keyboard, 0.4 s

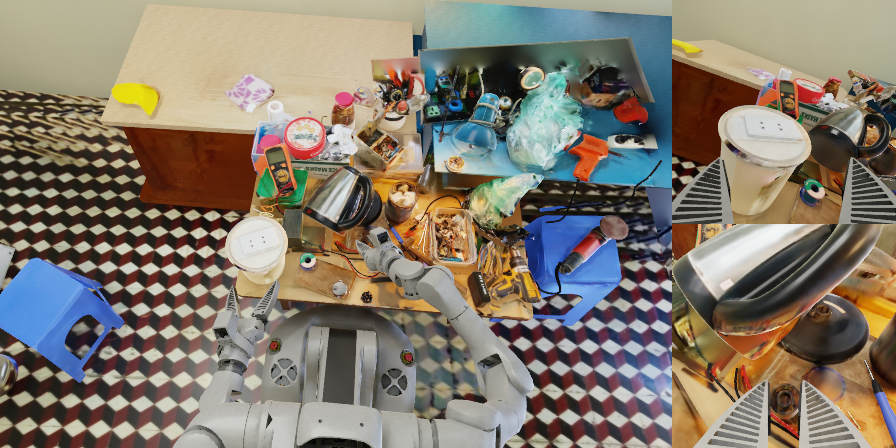R 112 1309 595, -30 71 64, 90 0 43, 30. L -202 1160 388, 10 35 93, 94 -33 3, 119. Camera 1403, 1 89 45, 100 -2 0

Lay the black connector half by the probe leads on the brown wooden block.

R> a17 s31 q6 x10 L> x1
